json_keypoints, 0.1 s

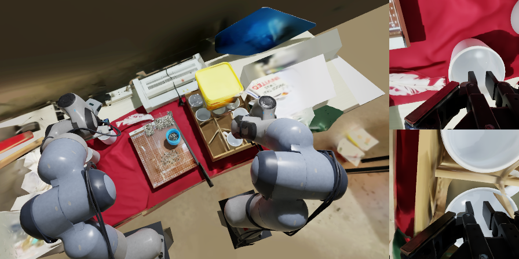R 364 -422 69, 0 0 -100, 97 26 0, 20. L 586 317 112, 0 0 -100, -6 100 0, 20. Camera 61 -20 1200, 33 -11 -94, -31 -95 0
{"right": {"points": [363.6, -421.6, 189.1, 344.3, -427.1, 69.1, 383.0, -416.9, 69.1]}, "left": {"points": [586.0, 316.5, 232.3, 584.6, 336.5, 112.3, 587.1, 296.8, 112.3]}}

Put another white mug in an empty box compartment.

{"right": {"points": [363.8, -421.5, 189.1, 344.6, -427.0, 69.2, 382.7, -416.9, 69.1]}, "left": {"points": [586.1, 316.3, 212.6, 584.6, 336.6, 92.7, 587.1, 296.7, 92.6]}}
